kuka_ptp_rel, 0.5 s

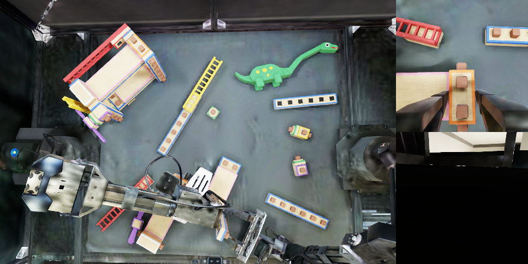R joints 47 44 22 74 -83 -24, -185 -23 45, 42 91 -1, -91 42 -3, 53. L joints -15 32 -8 6 96 -168, -77 99 61, 24 45 -86, 88 -48 0, 31. Camera -6 5 862, 10 6 -99, 0 -100 -6

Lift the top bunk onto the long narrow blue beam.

R: PTP_REL {A1 -0.08, A2 -14.58, A3 1.32, A4 4.83, A5 5.58, A6 -13.50}
R: GRIP(55.5)
L: PTP_REL {A1 0.65, A2 -4.78, A3 0.84, A4 0.02, A5 -1.11, A6 11.45}
L: GRIP(0.0)
